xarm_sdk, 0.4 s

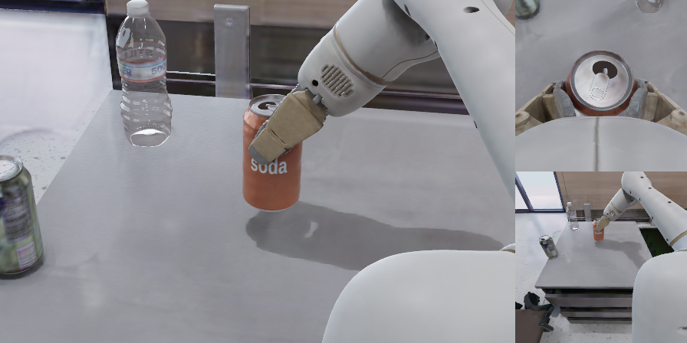R 676 -9 126, 19 61 -77, 95 -30 0, 66. Camera -104 -98 582, 83 11 -54, 14 -99 0
arm.set_servo_cartesian([676.2, -9.1, 125.7, -179.8, -39.8, 72.1])
arm.set_gripper_position(329)

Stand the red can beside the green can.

arm.set_servo_cartesian([647.2, 101.9, 131.8, -180.5, -40.2, 76.7])
arm.set_gripper_position(299)
